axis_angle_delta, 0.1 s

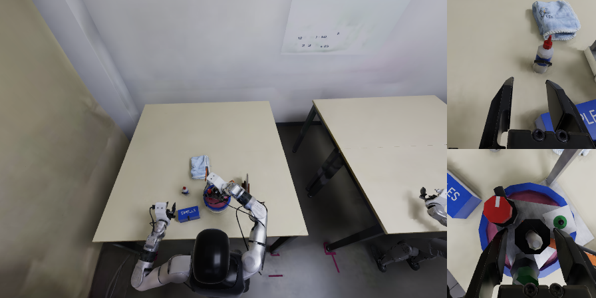R 359 11 153, 34 44 -83, 82 -58 2, 48. L 301 260 123, 92 -7 -39, -8 -100 -1, 35. Camera -65 -41 1072, 62 1 -79, 0 -100 -2

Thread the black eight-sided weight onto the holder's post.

right position: -0.2 -0.2 1.1; rotation: 0.17 -0.98 -0.08 0.6; gripper: 4.9
left position: 2.2 -1.5 -2.6; rotation: -0.03 0.34 0.94 17.3; gripper: 3.6
